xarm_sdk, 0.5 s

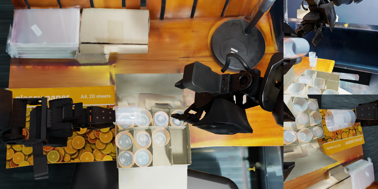R 335 -33 192, 0 66 -75, 100 -6 -5, 69. L 276 122 212, 13 -97 -21, -12 20 -97, 38. Camera 156 39 990, 23 2 -97, 9 -100 0
right.set_servo_cartesian([334.6, -33.2, 192.1, -175.8, -40.9, 83.6])
right.set_gripper_position(564)
left.set_servo_cartesian([276.2, 122.3, 211.6, -102.3, -5.5, -171.4])
left.set_gripper_position(307)

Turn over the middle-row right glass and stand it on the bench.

right.set_servo_cartesian([301.2, 50.7, 207.9, -178.9, -66.7, 90.8])
right.set_gripper_position(568)
left.set_servo_cartesian([292.0, 160.9, 211.4, -90.3, 0.4, -177.9])
left.set_gripper_position(204)
